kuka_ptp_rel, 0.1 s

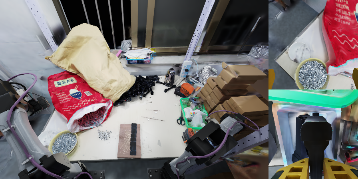R joints -62 102 77 -57 -3 -63, 175 -539 97, 11 -10 -99, 2 -99 10, 13. L joints 42 81 106 -78 0 0, 236 443 354, 46 41 -79, 67 -74 0, 93. Camera -91 -50 827, 69 -1 -72, -3 -100 -1

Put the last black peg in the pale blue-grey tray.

R: PTP_REL {A1 0.06, A2 0.26, A3 -0.37, A4 0.55, A5 0.04, A6 0.00}
R: GRIP(0.0)
